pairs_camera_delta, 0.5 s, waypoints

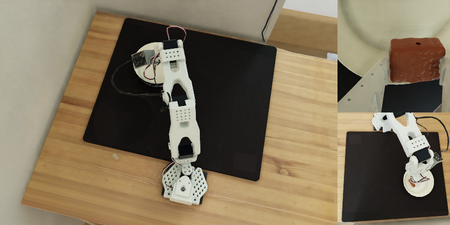R -4 -141 914, -4 8 100, -27 -96 6, 29. Camera 853, 0 -39 -92

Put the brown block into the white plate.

position x=-38 y=+19 z=+33 rotation rx=-4.7 ry=-1.9 rz=-6.9 grip=-5
